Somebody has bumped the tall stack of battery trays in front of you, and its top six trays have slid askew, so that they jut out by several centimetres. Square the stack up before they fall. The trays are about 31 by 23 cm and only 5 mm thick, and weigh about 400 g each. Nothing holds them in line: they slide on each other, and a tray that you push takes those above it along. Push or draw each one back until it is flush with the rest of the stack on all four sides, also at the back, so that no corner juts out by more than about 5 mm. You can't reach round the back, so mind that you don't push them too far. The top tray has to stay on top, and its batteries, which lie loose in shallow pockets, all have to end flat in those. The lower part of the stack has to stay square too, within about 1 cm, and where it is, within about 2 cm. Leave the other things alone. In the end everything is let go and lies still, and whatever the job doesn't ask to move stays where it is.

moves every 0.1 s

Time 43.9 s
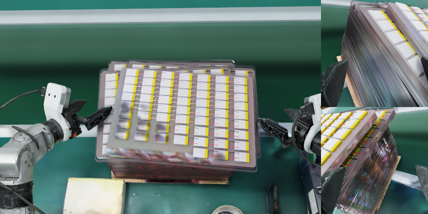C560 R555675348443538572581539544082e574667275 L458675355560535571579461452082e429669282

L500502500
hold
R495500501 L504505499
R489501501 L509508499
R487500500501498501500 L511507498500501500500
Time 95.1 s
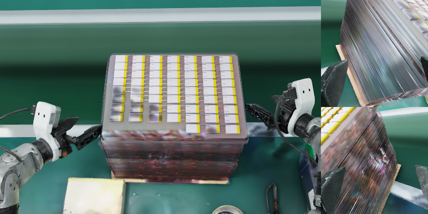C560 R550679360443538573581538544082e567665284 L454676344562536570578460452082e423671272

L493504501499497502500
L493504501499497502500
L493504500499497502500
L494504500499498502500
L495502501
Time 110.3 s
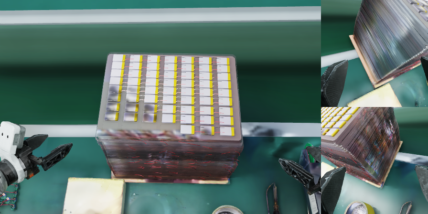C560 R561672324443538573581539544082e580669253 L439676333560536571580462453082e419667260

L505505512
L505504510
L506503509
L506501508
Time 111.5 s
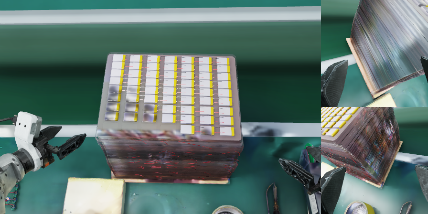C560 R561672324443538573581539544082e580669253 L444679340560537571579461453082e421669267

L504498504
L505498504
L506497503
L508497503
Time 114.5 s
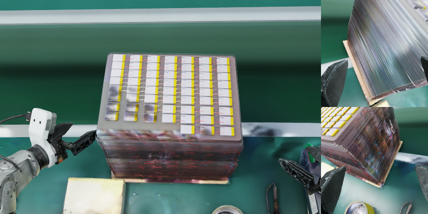C560 R561672324443538573581539544082e580669253 L450679342558538572581463455082e422672269

L508498498
L510498498500502498500
L511498498500503497500
L511498498500503497500
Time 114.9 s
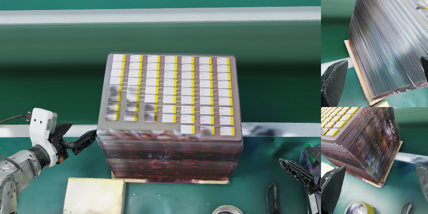C560 R561672324443538573581539544082e580669253 L450679342556539573582463456082e422672269

L511498498500504497500
L511498497500504497500
L509498497501504497500
L507499497501504497500
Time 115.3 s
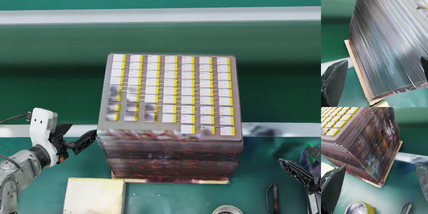C560 R561672324443538573581539544082e580669253 L451679342556539573582463457082e422672269

L505499498501504497500
L505499498500504498500
L503499498500503498500
L501499498500503498500
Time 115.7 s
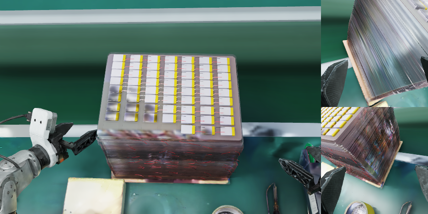C560 R561672324443538573581539544082e580669253 L451679342557538573581462456082e422672269

L500499498500503499500
L498500499
L496500499
L495500500
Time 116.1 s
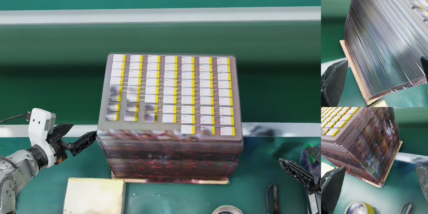C560 R561672324443538573581539544082e580669253 L451679342560537571579461453082e422671269

L493500501
L491502501
L491502501
L493501501
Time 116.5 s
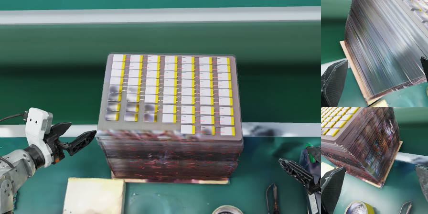C560 R561672324443538573581539544082e580669253 L450678342561536571578461452082e422671269

L495503501
L495503501
L496502501
L496502501
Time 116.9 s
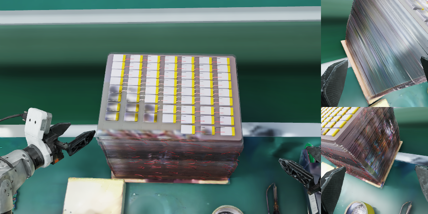C560 R561672324443538573581539544082e580669253 L449678342561536571579461453082e422670269

L497501501
L498501500
hold
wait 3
L503500500
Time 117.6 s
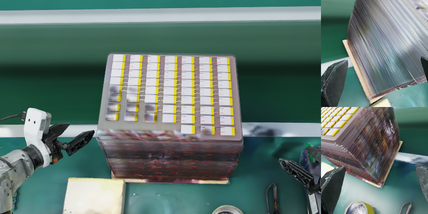C560 R561672324443538573581539544082e580669253 L448679342560537571580461453082e422670269

L505500500
L507500500
L509500499
L509499498
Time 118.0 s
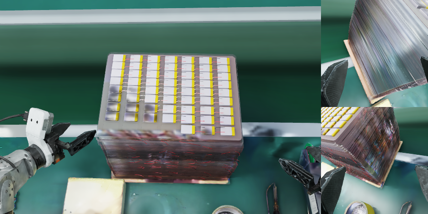C560 R561672324443538573581539544082e580669253 L449679342558538572581463454082e422671269

L509499498
L509499499
L509500499
L508499499
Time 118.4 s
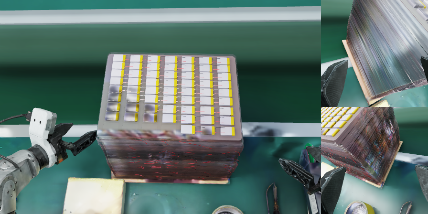C560 R561672324443538573581539544082e580669253 L451679342558538572581463454082e422672269

L508497499
L509497499
L510497499501502497500
L511497498501502497500
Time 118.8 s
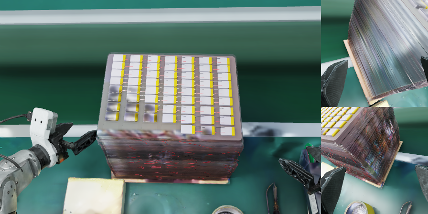C560 R561672324443538573581539544082e580669253 L451679342556539573582463456082e422672270

L512496498501503497500
L513496497500504497500
L514497497500504497500
L514497497500504496500
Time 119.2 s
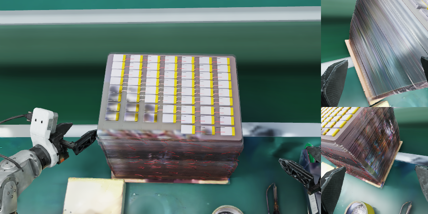C560 R561672324443538573581539544082e580669253 L451679342555540574583464457082e423672270

L514496497501505496500
L511497497501505496500
L509498497501505496500
L507499497501505496500
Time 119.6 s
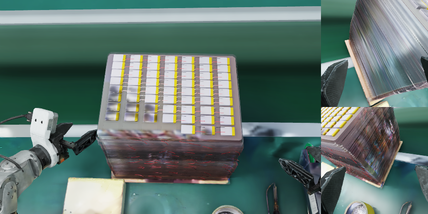C560 R561672324443538573581539544082e580669253 L451679342556539574583464457082e422672269

L507499497500505497500
L505499498500504497500
L503499498500503498500
L501499499500503498500
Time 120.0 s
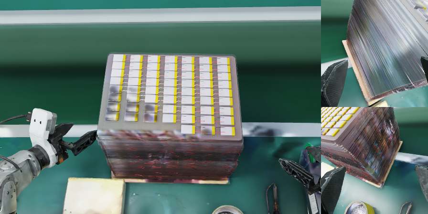C560 R561672324443538573581539544082e580669253 L451679342558537572581462455082e422672269

hold
L499500500
L497500500
L495500500
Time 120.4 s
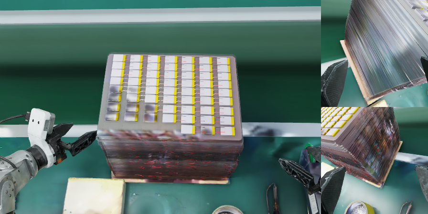C560 R561672324443538573581539543082e580669253 L450679342560537571579461453082e422671269

L497500501
L497501501
L496502500
L495500500
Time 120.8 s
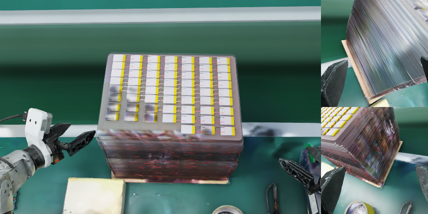C560 R561672324443538573581539543082e580669253 L449678342560536571579461453082e422671269

L495500501
L497502501
hold
hold
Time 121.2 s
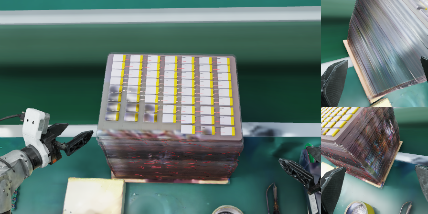C560 R561672324443538573581539543082e580669253 L448679342560537571579461453082e422670269

hold
L494500500
L488500500
L484499499
L484499497
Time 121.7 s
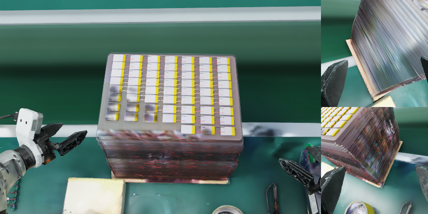C560 R561672324443538573581539543082e580669253 L444678341560536571579461453082e421669268

L485497496
L487499496
L489500495
L490500493
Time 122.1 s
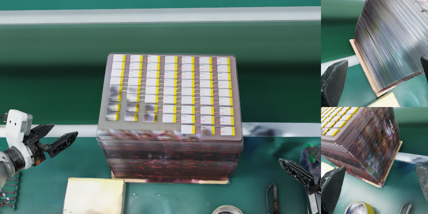C560 R561672324443538573581539543082e580669253 L440677340560536571579461453082e420667267

L491499492
L492497493
L493496494
L493497495
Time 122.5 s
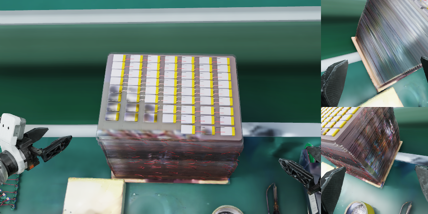C560 R561672324443538573581539543082e580669253 L437677338560537571579461453082e419665265

L494498495
L495498495
L496498495
L498498495
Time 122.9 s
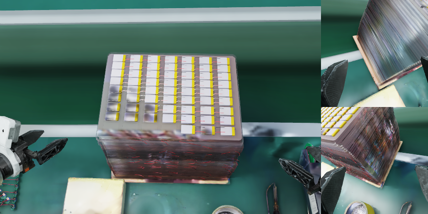C560 R561672324443538573581539543082e580669253 L435677336559537571580461454082e419665263

L499497494
L500496494
L500496494
L500496494
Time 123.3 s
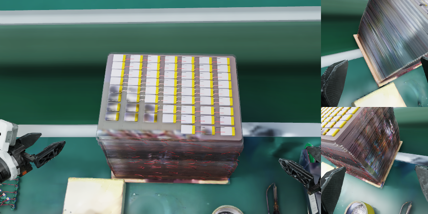C560 R561672324443538573581539543082e580669253 L434676334559537572580461454082e418665261

L500497494
L500496494
L500496494
L499496494
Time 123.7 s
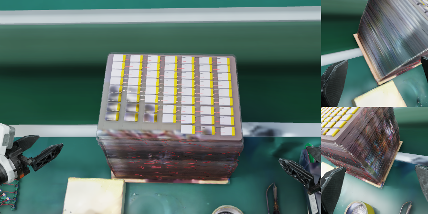C560 R561672324443538573581539543082e580669253 L433676332559537572580461454082e418664260

L500498496
L501498498
L502498499
L502499499
L502499499
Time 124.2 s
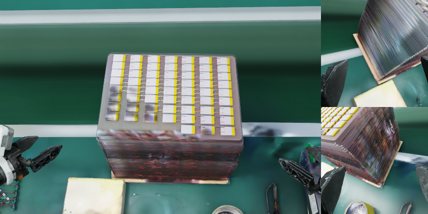C560 R561672324443538573581539543082e580669253 L433675332559537572580461454082e418664259

hold
hold
hold
hold
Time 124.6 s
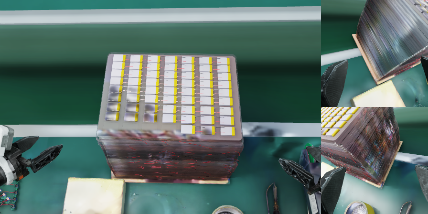C560 R561672324443538573581539543082e580669253 L433675332560536571579461454082e418664259

hold
hold
hold
hold
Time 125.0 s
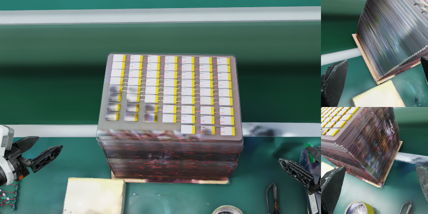C560 R561672324443538573581539543082e580669253 L433675332560536571579461454082e418664259

hold
hold
hold
hold
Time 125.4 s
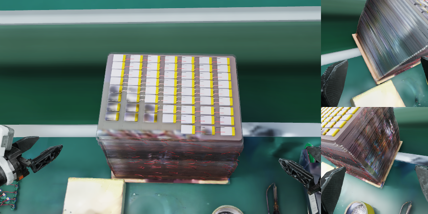C560 R561672324443538573581539543082e580669253 L433675332560536571579461454082e418664259

hold
hold
hold
hold
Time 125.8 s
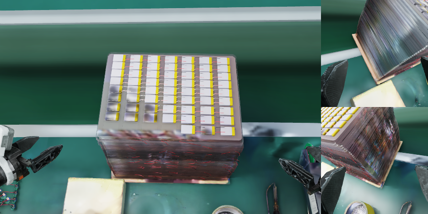C560 R561672324443538573581539543082e580669253 L433675332560536571579461454082e418664259

done
